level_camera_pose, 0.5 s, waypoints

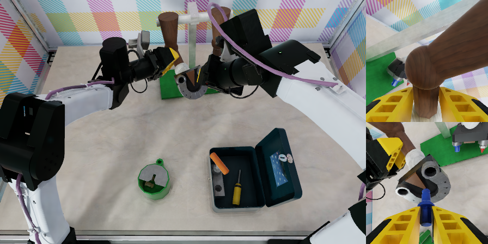R 50 473 388, -44 76 48, 86 51 0, 13. L -42 521 511, 84 16 52, 33 -91 -26, 29. Camera 701, -2 87 49, 100 2 0
R512618347456576548586551500013 L490630378584516552533409474029

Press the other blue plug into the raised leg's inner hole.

R515617350453575547586552503000 L490630378584516552533409474000
